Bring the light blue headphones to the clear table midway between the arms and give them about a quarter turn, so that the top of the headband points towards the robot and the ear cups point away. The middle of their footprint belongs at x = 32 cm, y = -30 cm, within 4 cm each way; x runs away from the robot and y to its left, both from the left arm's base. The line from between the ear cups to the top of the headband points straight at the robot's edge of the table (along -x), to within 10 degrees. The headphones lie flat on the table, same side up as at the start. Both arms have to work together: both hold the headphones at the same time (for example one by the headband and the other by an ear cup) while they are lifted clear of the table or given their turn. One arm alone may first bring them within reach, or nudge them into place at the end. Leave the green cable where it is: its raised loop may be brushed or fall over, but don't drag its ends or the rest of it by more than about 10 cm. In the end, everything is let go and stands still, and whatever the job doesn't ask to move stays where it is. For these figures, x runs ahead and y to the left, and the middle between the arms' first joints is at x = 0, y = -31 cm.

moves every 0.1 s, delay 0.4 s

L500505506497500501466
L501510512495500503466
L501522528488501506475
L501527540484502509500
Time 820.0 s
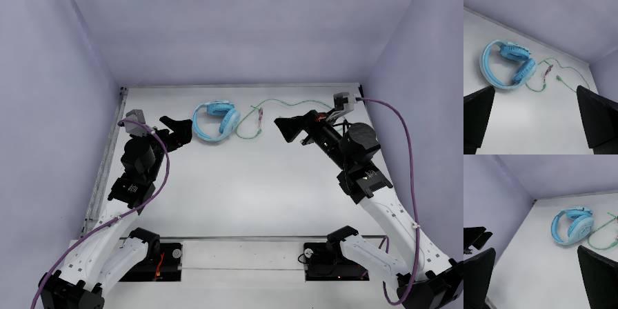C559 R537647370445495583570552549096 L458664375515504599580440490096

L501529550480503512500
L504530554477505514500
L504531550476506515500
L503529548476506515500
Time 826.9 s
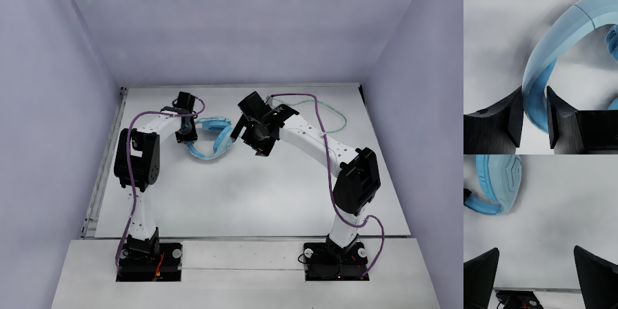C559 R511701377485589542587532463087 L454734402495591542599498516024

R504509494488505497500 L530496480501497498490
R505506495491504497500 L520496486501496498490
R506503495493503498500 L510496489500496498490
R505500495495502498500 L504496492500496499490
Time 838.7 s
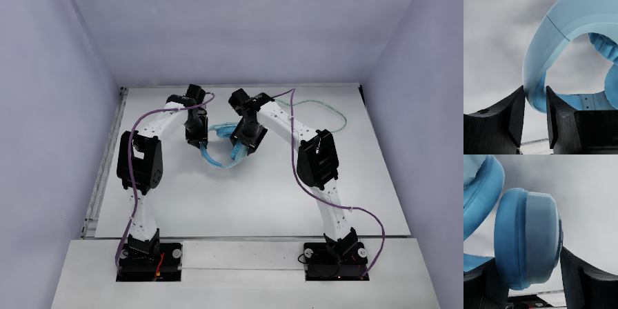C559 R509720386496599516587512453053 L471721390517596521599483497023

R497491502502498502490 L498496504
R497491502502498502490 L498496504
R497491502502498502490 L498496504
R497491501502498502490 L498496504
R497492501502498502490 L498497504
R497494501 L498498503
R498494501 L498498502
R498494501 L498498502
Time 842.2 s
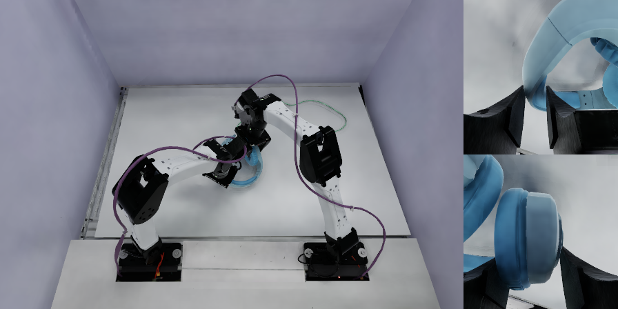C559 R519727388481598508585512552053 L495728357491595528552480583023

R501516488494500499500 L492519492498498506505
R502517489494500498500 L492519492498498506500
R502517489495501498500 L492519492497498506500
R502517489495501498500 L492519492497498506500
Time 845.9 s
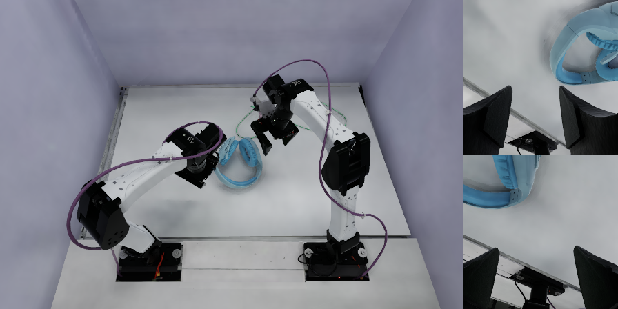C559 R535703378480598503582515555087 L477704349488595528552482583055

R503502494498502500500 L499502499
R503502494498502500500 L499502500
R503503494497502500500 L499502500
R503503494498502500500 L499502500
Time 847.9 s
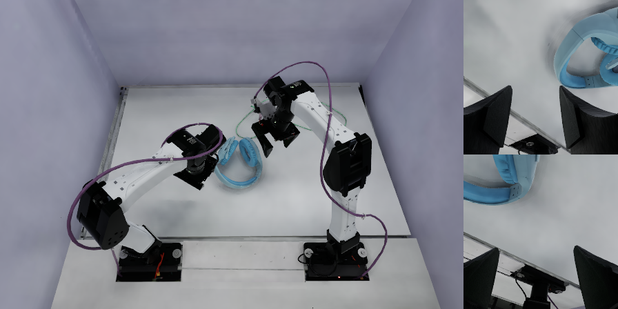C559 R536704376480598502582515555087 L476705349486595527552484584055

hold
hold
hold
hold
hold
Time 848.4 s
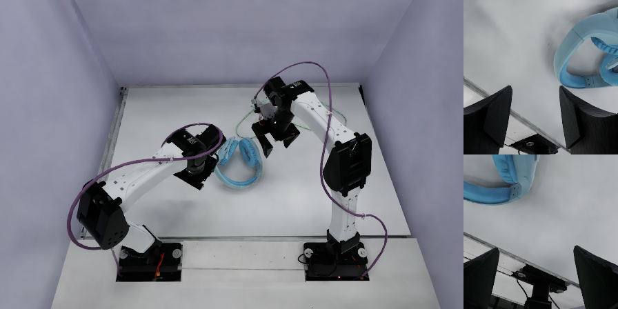C559 R536704376480598502583516554087 L476705349486595527552484584055

hold
hold
hold
hold
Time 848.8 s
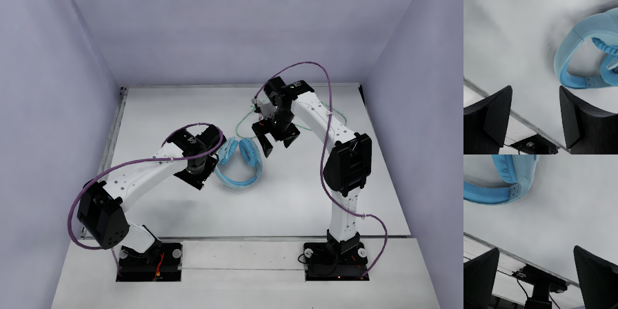C559 R536704376480598502583516554087 L476705349486595527552484584055

done
